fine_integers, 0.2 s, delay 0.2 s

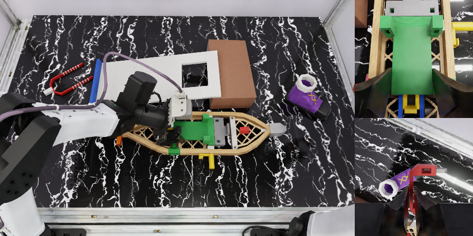R 356 -484 214, 39 -47 -79, -89 -42 -19, 6. L 298 -35 34, 0 -87 -50, -100 1 -1, 58. Camera -10 -11 724, 45 -1 -89, 0 -100 1
35616,-48440,21353,23278,-15797,9266,617,29798,-3504,3415,15739,-15980,9205,5809

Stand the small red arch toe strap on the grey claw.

22826,-44497,22304,21126,-16782,5041,0,29789,-3517,3431,15725,-15986,9213,4432
